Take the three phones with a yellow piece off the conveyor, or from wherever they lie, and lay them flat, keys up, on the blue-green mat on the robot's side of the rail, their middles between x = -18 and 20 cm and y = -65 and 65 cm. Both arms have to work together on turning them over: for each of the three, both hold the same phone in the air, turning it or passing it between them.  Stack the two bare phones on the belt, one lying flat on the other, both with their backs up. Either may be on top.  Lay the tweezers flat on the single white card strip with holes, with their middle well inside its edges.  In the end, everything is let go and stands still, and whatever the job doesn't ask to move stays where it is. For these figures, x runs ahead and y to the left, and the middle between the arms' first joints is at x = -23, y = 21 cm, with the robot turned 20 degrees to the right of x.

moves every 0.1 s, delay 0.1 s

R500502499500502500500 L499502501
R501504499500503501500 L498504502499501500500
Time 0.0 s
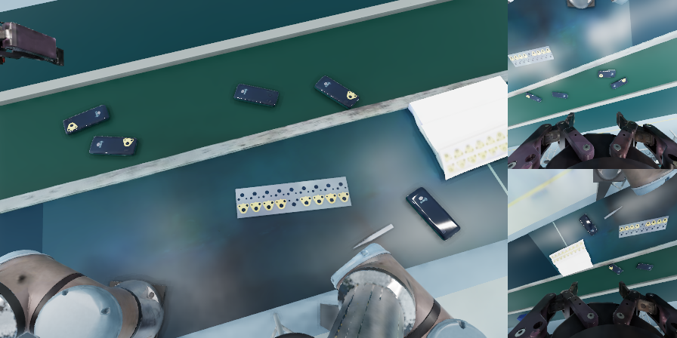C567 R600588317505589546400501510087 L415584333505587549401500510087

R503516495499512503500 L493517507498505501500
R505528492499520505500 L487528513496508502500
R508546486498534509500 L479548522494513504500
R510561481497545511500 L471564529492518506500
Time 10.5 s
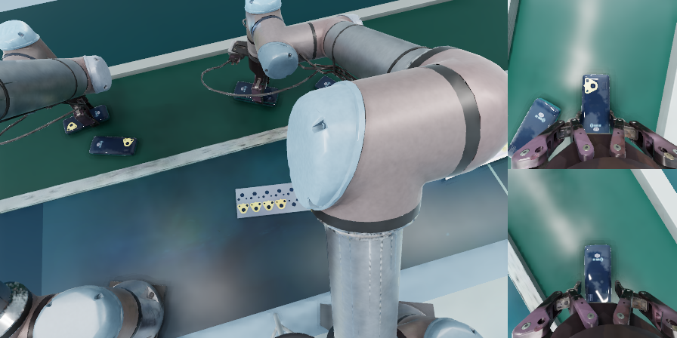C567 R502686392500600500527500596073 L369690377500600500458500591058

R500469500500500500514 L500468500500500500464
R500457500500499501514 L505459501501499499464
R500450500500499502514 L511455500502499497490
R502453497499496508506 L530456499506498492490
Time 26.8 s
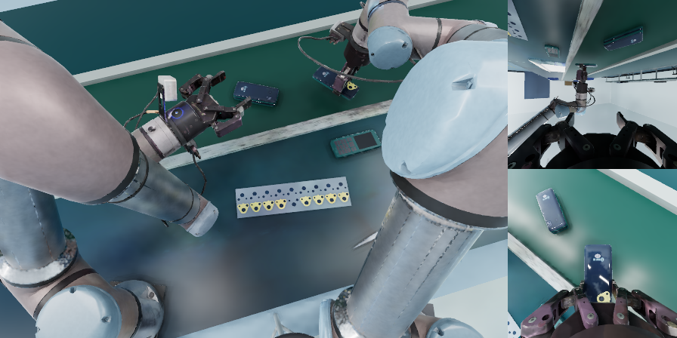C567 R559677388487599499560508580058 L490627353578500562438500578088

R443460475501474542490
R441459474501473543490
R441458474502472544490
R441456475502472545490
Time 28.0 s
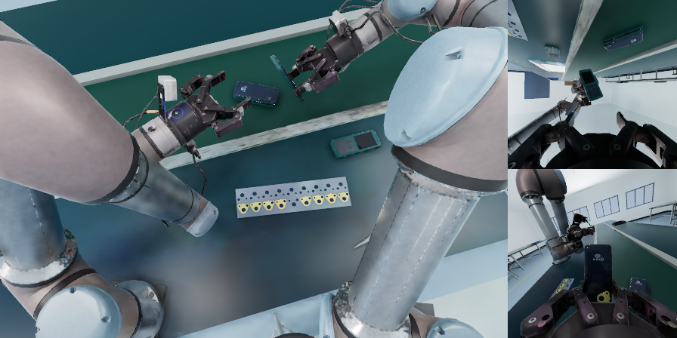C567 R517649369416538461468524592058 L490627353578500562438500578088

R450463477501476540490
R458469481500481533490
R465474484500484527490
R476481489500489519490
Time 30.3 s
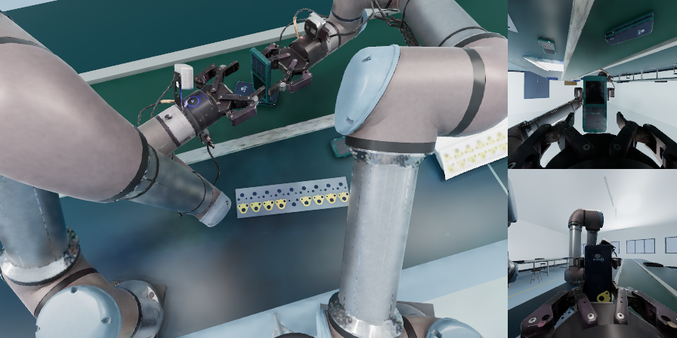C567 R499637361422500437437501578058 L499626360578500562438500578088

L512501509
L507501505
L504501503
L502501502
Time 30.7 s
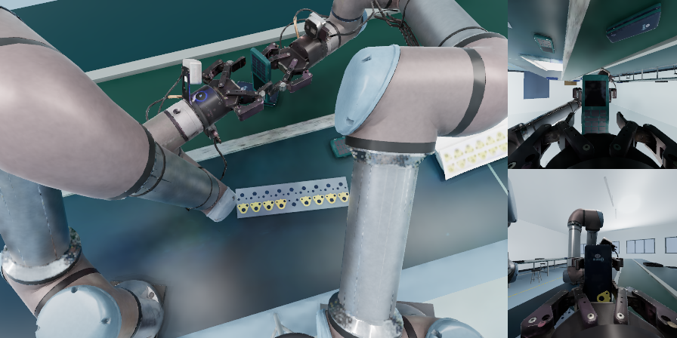C567 R499637361422500437437500578058 L502626362578500562438500578088

L502501501
L501501501500500500460
L501501500500500500460
L501501500500500500460
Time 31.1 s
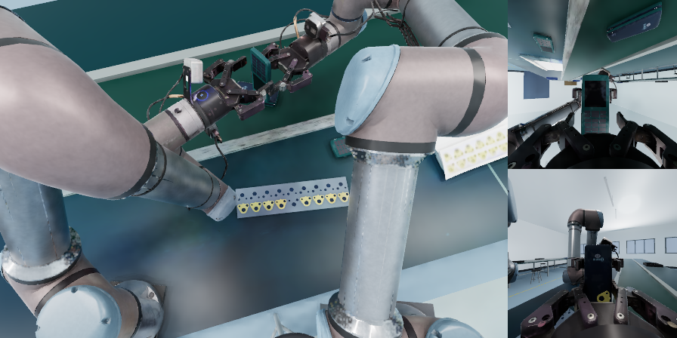C567 R499637361422500437437500578058 L502626363578500562438500578088

hold
L500500500500500500460
L500499500500500500461
L499499500500500500464
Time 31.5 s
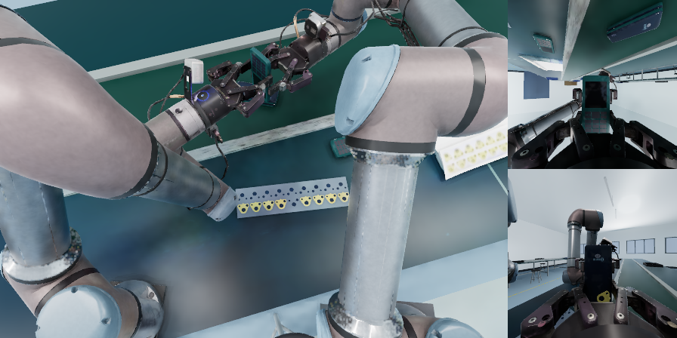C567 R499637361422500437437500578058 L502626363578500562438500578058

L499499500500500500464
R501500500500500500514 L500499500500500500464
R501500501500500500514
R503500503500500500530 L497499498
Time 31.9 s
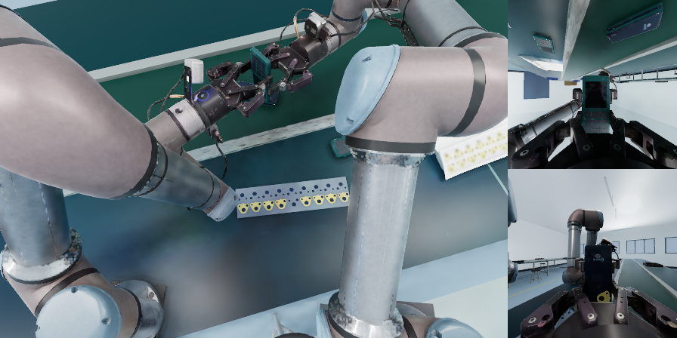C567 R499637361422500437437500578058 L502626363578500562438500578058

R506500505500500500530 L495500496
R514501511500500500530 L486500489
R522502517500501500517 L479500483
R529504512502501497508 L475503478499500502490
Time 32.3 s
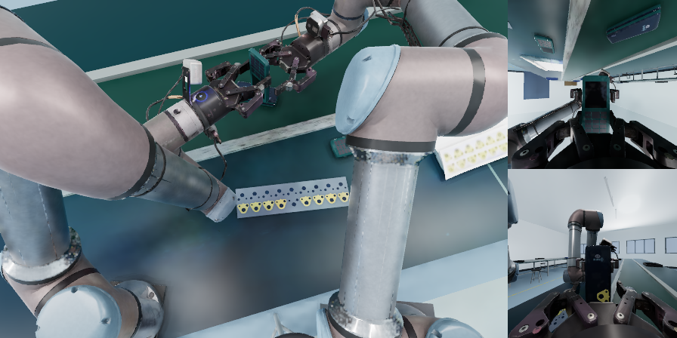C567 R501637362422500437437500578083 L501626362578500562438500578058

R533507506503501494500 L473506476498501505490
R541515484508502487500 L474514474494503511490
R547521464513503480500 L475522473491504517490
R555528443518504472500 L475531471488506524490
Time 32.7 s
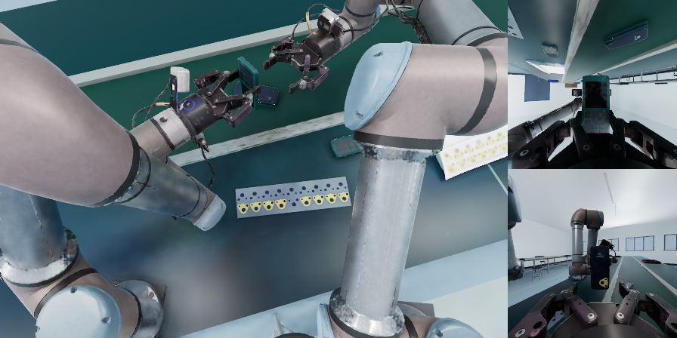C567 R509639363422506438438501578087 L495628356579505561438499579058

R562535428522505466500 L474538469485507529490
R566539418524506463500 L472542467483507532490
R569542413525507460500 L471545465482508534490
R571543411526507459500 L470546463482508535490
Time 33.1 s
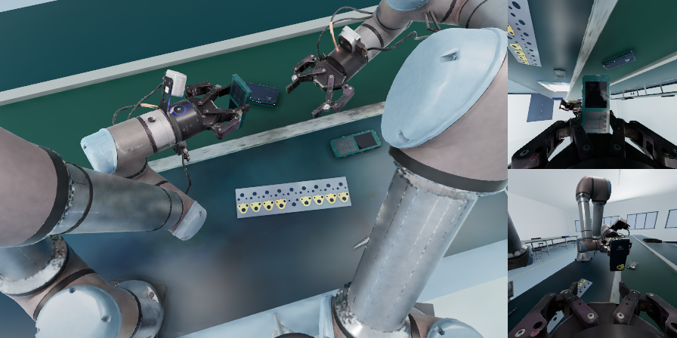C567 R523646347425536444441504581087 L489636350578529556443495582058

R572543410526507459500 L470547463481509535490
R572543410527507459500 L470547462481509535490
R573543410527507459500 L469547462481509535490
R573543411527507459500 L469546462481509536490
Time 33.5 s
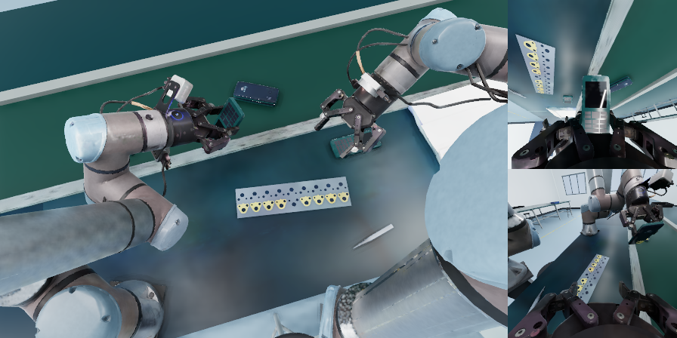C567 R540656325441569459447505584087 L482647342568559544451492587058

R574543411527507459500 L469545463482509536490
R572543413526507459500 L469544463482509536490
R570543415525507460500 L469543463482509536490
R562544425522506465500 L469543464482509536490
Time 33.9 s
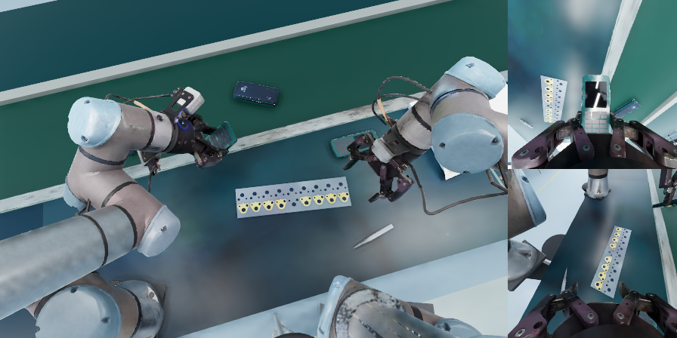C567 R557666304468592479453503588087 L475658333549582529460492591058

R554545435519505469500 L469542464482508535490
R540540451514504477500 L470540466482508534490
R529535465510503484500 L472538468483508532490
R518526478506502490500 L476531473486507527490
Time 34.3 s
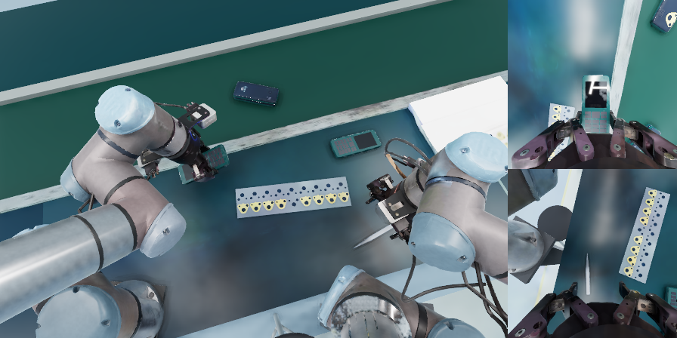C567 R570676287493600496457500590087 L467669324524596513468496595058

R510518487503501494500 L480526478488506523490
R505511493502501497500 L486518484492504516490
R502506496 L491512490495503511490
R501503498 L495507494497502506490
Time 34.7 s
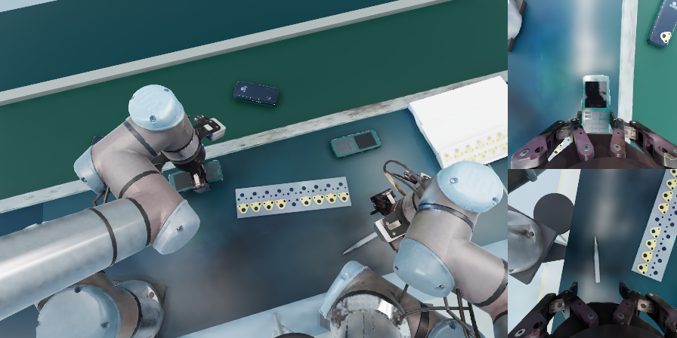C567 R573681283499600500458500591087 L462675319505600502473499596058

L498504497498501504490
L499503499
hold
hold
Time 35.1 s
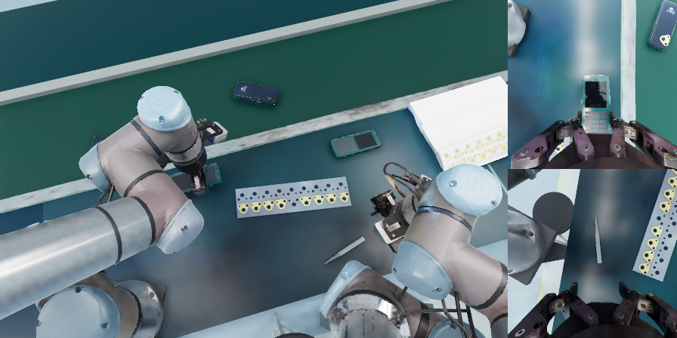C567 R574681283500600500459500591087 L461677318501600500474500597058

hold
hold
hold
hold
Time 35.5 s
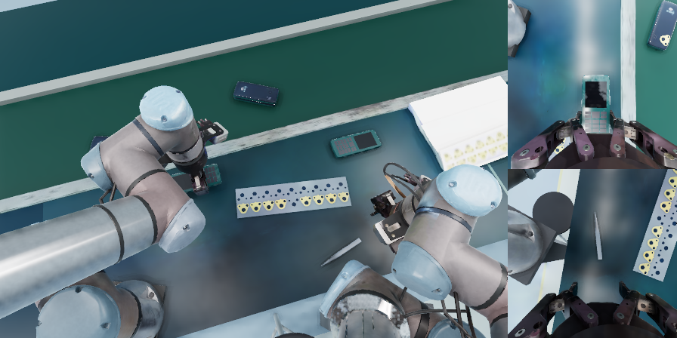C567 R574681283500600500459500591087 L461677318500600499475500597058

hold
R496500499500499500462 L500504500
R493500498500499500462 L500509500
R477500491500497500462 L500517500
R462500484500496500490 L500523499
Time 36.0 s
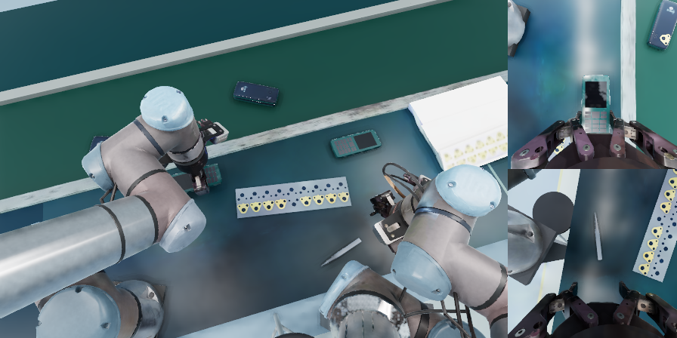C567 R573681283500600501458499591083 L461678318500600500475500597058

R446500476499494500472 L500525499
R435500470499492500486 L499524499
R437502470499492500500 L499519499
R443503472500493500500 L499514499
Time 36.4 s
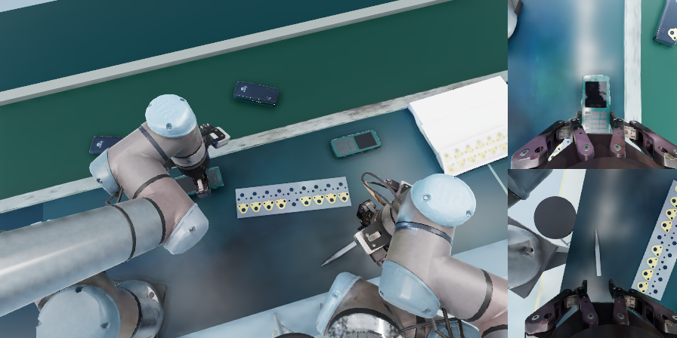C567 R561681278500600500454500589049 L461683318500600500475500597058

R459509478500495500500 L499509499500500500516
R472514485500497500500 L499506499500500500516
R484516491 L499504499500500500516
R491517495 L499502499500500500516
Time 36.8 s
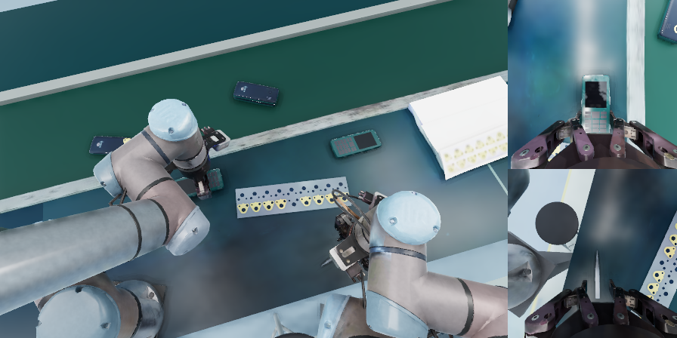C567 R550683273500600500450500587049 L461686318500600500475500597058

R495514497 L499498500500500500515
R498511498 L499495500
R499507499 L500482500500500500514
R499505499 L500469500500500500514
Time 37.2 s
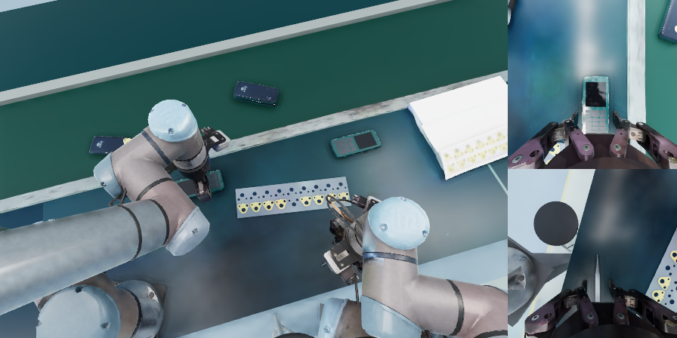C567 R549686272500600500449500586049 L461686318500600500475500597074

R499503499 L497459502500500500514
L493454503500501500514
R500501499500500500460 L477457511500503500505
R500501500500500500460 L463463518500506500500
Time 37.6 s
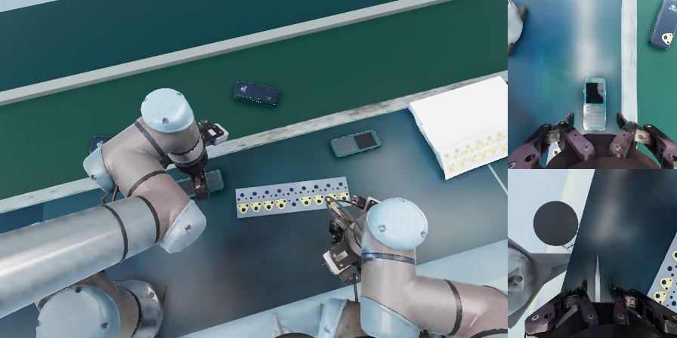C567 R549687272500600500449500586049 L460677318500600500475500597088

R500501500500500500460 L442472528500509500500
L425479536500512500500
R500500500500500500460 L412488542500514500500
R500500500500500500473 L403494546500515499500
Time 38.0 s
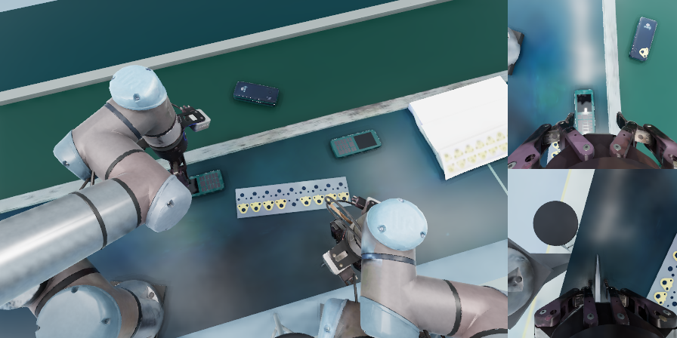C567 R549687272500600500449500586019 L449670324500600500481500598088

R500496500500500500488 L398502548500516500500
R500493500500500500490 L396508549500517500500
R500481500500500500490 L399516548500516500500
R500470501500500500490 L402523546500516500500
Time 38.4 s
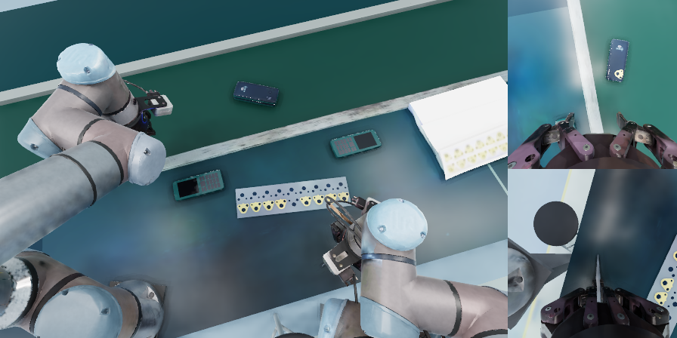C567 R549687272500600500449500586009 L428669335500600499493501600088

R497463506500501500490 L414530540500513500500
R494459510500503500490 L425535534500512500500
R484463527500509500490 L445534525500508500500
R475468542500514500490 L461530517500506500500
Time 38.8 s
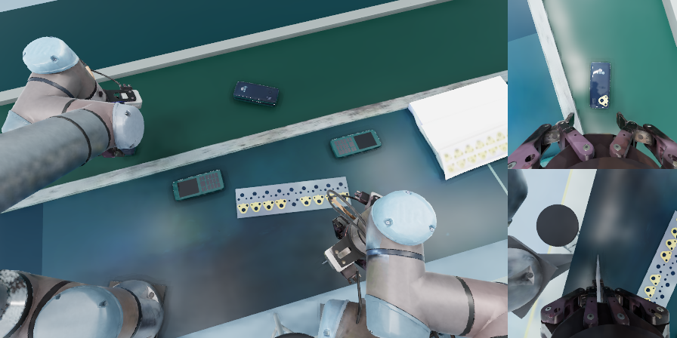C567 R548679273500600500450500587009 L404676347500600499506501600088

R464478562500521500490 L476522510501504500500
R455486578500525500490 L486515506
R450497585500527500490 L492509503
R448505586500528500490 L496505501
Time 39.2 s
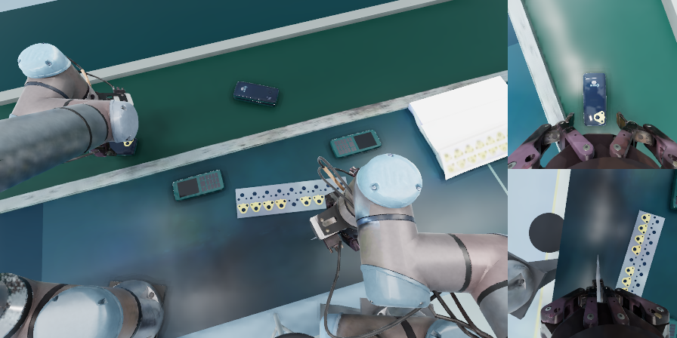C567 R542673283500600500461500592009 L397682350500600500510500599088

R454510575501524500490 L498503500
R461513563501521500490
R472511545501515500490
R481508531500510500490
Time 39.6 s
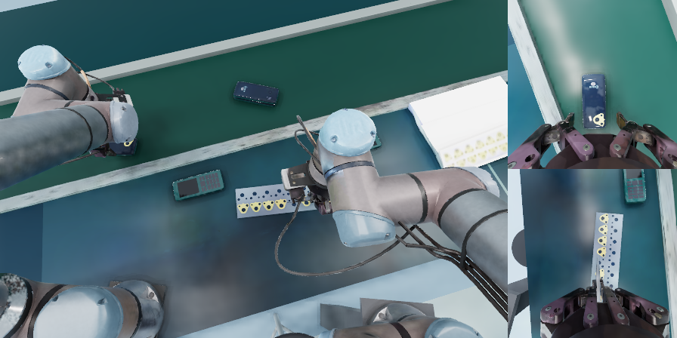C567 R530674304500600500484500599009 L397683350500600500511500599088

R489505519500506500490
R494502511500503500490
R497500506
R498500503
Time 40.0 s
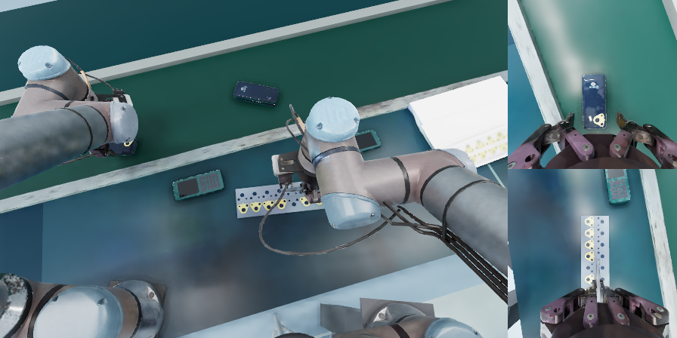C567 R527676310500600500491500600009 L396683350500600500511500599088

R499499502
hold
hold
hold
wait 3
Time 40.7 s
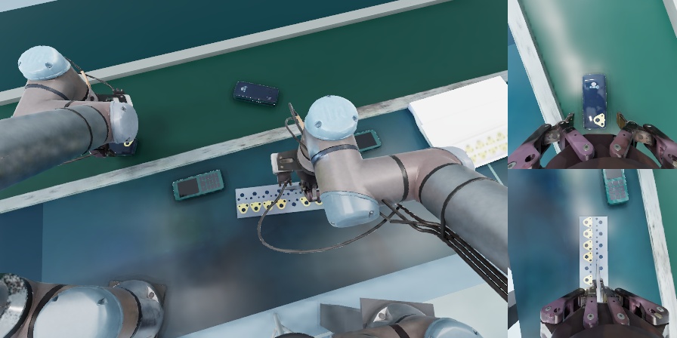C567 R527676311500600500491500600009 L396683350500600500511500599088

hold
R500505500 L497503500500498500500
R500511501 L495507500500496500500
R500519501 L495512500500496500500
R500526500 L495518500499497500500
R500527500 L497520499
R500527500 L498520499
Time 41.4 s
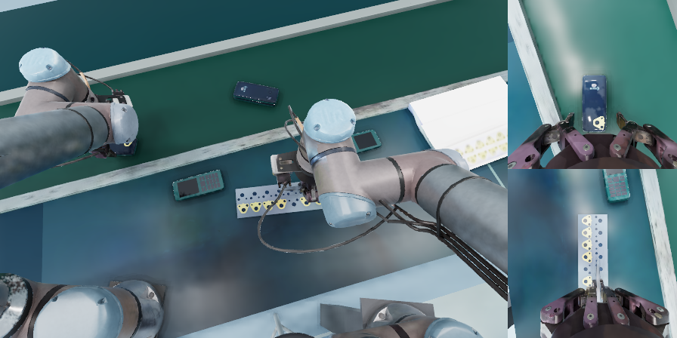C567 R527679311500600500491500600009 L396685351500600500508500600088

R501521499 L499516499
R501516499 L499512499
R501510499500500500520 L499508499
R501506499500500500520 L499505499
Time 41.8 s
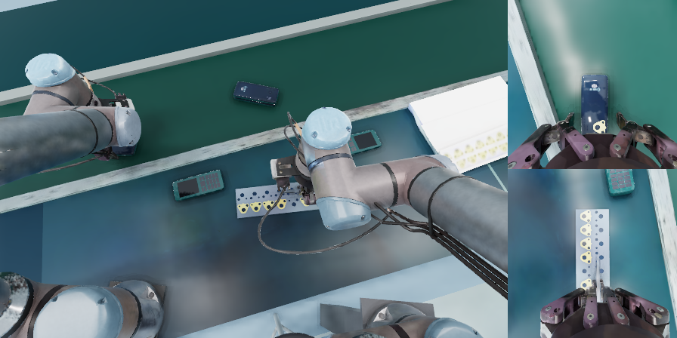C567 R527685311500600500491500600009 L395689351500600500508500600088

R500504499500500500520 L499503499
R500503499500500500520 L500503499
R500498499500500500516 L500502499500499500460
R500494499 L500502499500500500460
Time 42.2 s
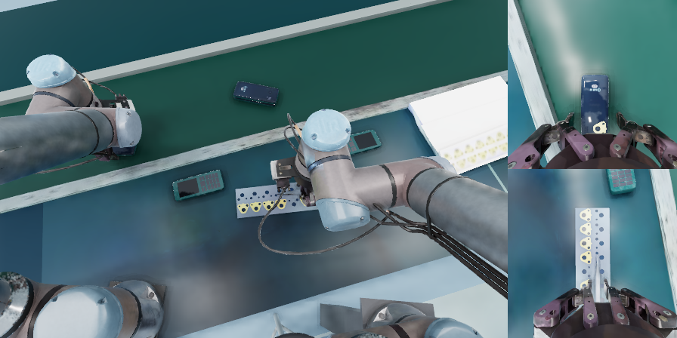C567 R527686311500600500491500600027 L395690351500600500507500600088

R500480500500500500540 L500501499500500500460
R500467500500500500540
R499457504499499502540 L500496500500500500460
R499451506498499504540 L500492500500500500460
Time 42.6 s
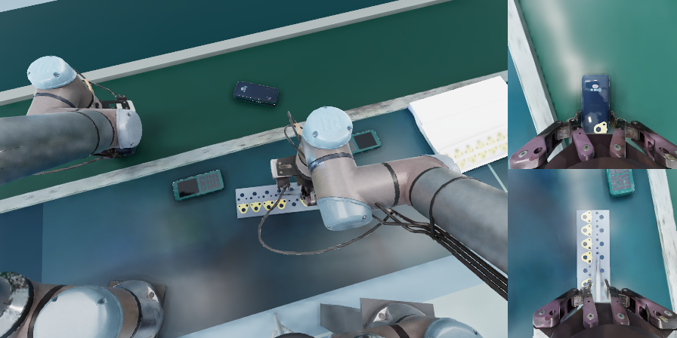C567 R527682311500600500491500600034 L395690350500600499507501600060

R496453516495496511540 L500480500500500500465
R493457525493495517535 L500468501501500499465
R489461537489492526520 L505460502501499498465
R487463546487490532518 L510456503502498496490
